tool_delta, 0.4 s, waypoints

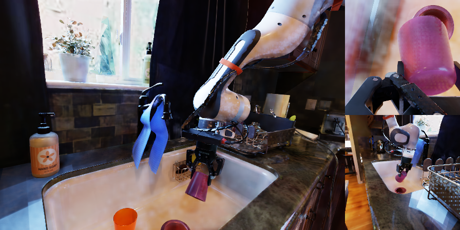R 129 331 552, -10 97 -22, -82 4 57, 61. Camera 516, 1 18 98, 100 -8 0

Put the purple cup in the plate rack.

R453485324506476520460
